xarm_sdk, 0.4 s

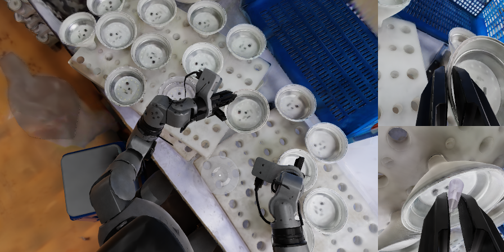R 376 -91 91, 39 -1 -92, 78 53 33, 10. L 378 160 162, 89 -21 -39, 0 -88 47, 7. Camera 132 43 849, 15 18 -97, 77 -64 0
right.set_servo_cartesian([375.8, -91.5, 90.5, 160.2, 12.5, 119.5])
right.set_gripper_position(105)
left.set_servo_cartesian([378.4, 159.7, 162.1, 130.1, -52.2, 43.0])
left.set_gripper_position(71)

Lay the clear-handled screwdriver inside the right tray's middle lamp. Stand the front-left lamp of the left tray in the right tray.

right.set_servo_cartesian([385.4, -91.1, 89.6, 158.8, 12.7, 119.0])
right.set_gripper_position(0)
left.set_servo_cartesian([402.5, 115.4, 135.2, 139.7, -49.1, 30.6])
left.set_gripper_position(0)
